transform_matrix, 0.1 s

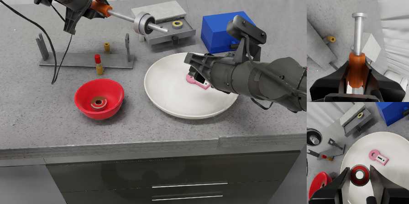R 316 -146 100, 78 36 -51, 2 -84 -55, 35. L 501 71 148, 57 -43 -70, 56 -43 71, 24. Camera -133 -34 480, 69 -1 -72, -4 -100 -2
right matrix: 0.621 0.025 0.783 0.316 -0.414 -0.838 0.355 -0.146 0.665 -0.545 -0.510 0.100; gripper: 0.035
left matrix: 0.605 0.560 0.566 0.501 0.796 -0.427 -0.429 0.071 0.001 0.710 -0.704 0.148; gripper: 0.024

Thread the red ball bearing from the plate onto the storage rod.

right matrix: 0.536 -0.035 0.844 0.326 -0.595 -0.725 0.347 -0.143 0.599 -0.688 -0.409 0.120; gripper: 0.000
left gripper: 0.000
